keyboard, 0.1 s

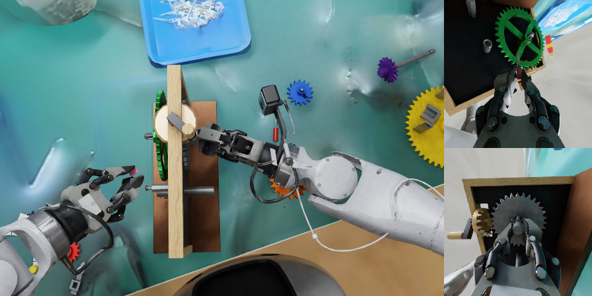R -35 821 175, -93 1 36, 1 100 1, 20. L -148 740 92, 62 51 60, -54 -28 80, 7. Camera 946, 0 98 18, 100 0 0

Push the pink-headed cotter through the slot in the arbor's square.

R> x3 L> a1 f1 w3 i3 e3 x7
